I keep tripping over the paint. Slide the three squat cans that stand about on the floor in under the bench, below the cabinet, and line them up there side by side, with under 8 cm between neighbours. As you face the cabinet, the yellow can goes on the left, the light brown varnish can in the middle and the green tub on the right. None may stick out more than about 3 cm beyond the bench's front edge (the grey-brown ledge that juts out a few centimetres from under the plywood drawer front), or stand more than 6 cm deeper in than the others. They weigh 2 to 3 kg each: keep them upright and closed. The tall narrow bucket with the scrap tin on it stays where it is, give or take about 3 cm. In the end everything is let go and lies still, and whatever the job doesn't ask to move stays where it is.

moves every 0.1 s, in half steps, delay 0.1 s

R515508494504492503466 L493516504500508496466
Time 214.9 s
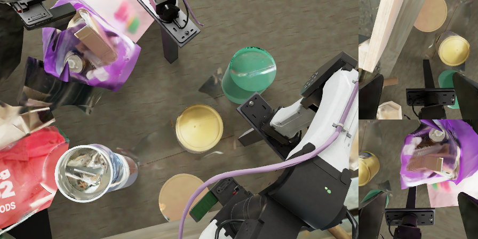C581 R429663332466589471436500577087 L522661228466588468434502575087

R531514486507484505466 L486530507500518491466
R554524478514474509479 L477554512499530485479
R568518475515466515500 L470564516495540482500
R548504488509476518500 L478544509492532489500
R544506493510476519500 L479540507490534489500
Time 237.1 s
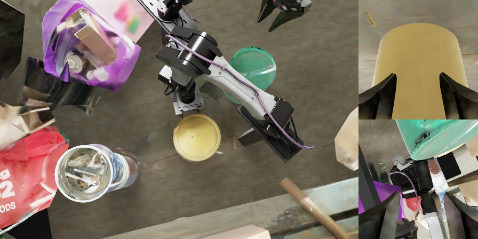C581 R572760372469576443551462423053 L509807304503598482597501522054

L557462373446502474500
L556460357443500474500
L560460369447502472500
L560462348443496469500
L563460358446500470500
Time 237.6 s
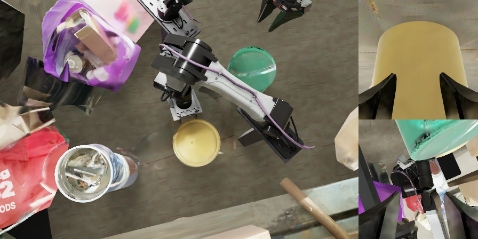C581 R572760372469576443551462423053 L507807298506597478596501530054

L566460372448506471500
L568458364449504468500
L567460379452506469500
L566462359452500469500
L569462370454504468500
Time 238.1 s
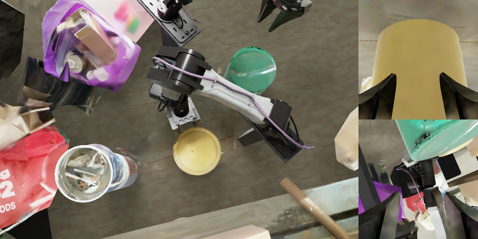C581 R572760372469576443551462423053 L506807290509596474593501536054

L568464360454500468500
L569464378455504467500
L573464369455502467500
L576464358457502466500
L576464374460504467500
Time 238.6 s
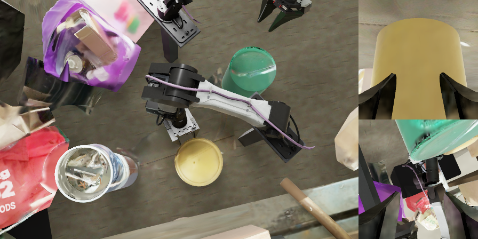C581 R572760372469576443551462423053 L507808279513595471590502544054

L585464365460506467500
L591466364462508466500
L586466384464510467500
L594464378464510467500
L599464375464510467500
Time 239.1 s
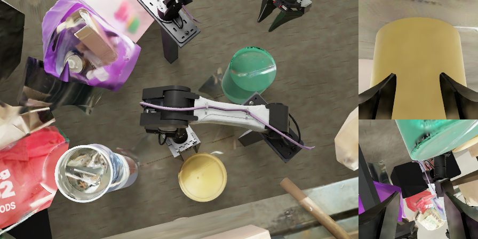C581 R572760372469576443551462423053 L509808266516593467587502549054

L593464394469510467500
L598464387467512468500
L601464383469514467500
L606464376469514467500
L593464394469514467500
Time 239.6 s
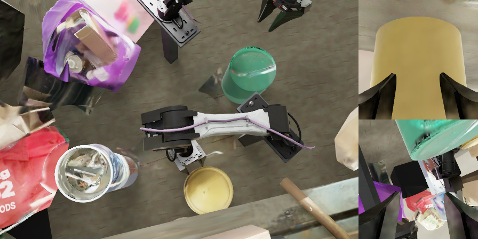C581 R572760372469576443551462423053 L514809253517592465587503550054

L594462396469514467500
L593462399471516466500
L596462390472514468500
L586462402470512468500
L582460402468512469500
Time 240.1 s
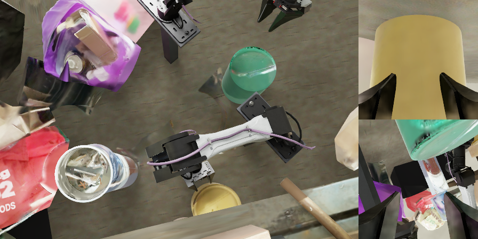C581 R572760372469576443551462423053 L522809238519590461588503548054

L576458401469512471500
L563458406469508476500
L560454387464502478500
L554452379463498481500
L546454403467500481500
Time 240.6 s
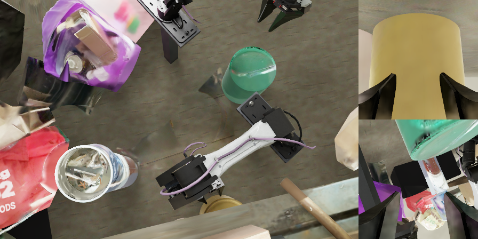C581 R572760372469576443551462423053 L530809226521589459588501547054

L546458419469498480500
L541462433474496480500
L539464445476494481500
L540464452477492483500
L533450485485494485500
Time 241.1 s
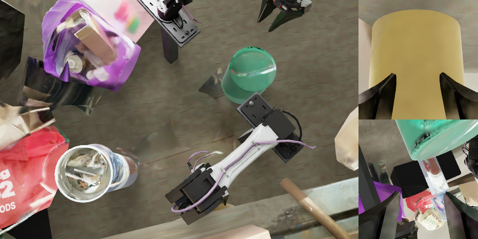C581 R572760372469576443551462423053 L534808219522587456588501547054

L525438516497498486500
L517430527501498488500
L510416536501498488500
L496416539499498489500
L496414543497498490500
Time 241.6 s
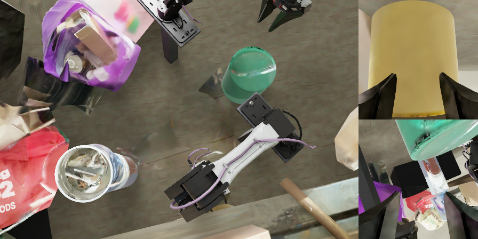C581 R572760372469576443551462423053 L533801222523587457588500547054

L500412547497496490500
L519432535498494488500
L528454519498492488500
L533472507497494486500
L534474505497496486500
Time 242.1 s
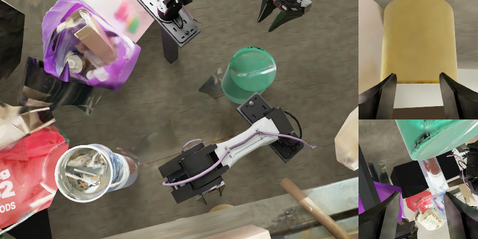C581 R572760372469576443551462423053 L528792229521588457588501547054

L530474500498498488500
L529474498498498488500
L521476498496498488500
L512480493494498494500
L508488494495498496500
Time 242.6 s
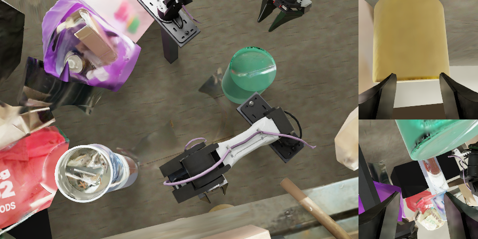C581 R572760372469576443551462423053 L531790230526587458588497548054

L506492494
L503498496
hold
hold
hold
